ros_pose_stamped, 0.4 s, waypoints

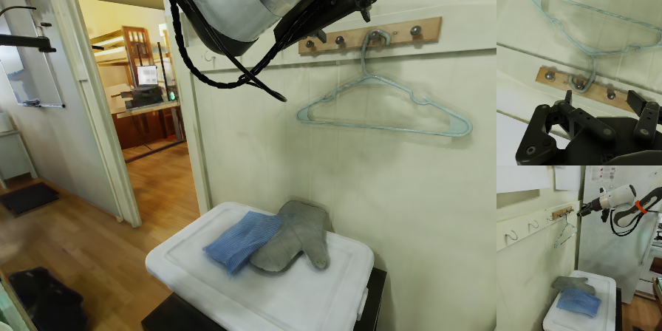R 682 -257 246, 88 -20 -44, 7 95 -31, 88. Camera 83 -418 188, 74 55 -37, 57 -82 -7
pose: {position: {x: 0.6819, y: -0.2571, z: 0.2457}, orientation: {x: -0.052, y: 0.846, z: -0.150, w: 0.509}}
gripper: {position: 0.0883}

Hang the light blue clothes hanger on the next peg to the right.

pose: {position: {x: 0.6804, y: -0.2573, z: 0.2453}, orientation: {x: -0.050, y: 0.847, z: -0.150, w: 0.508}}
gripper: {position: 0.0888}
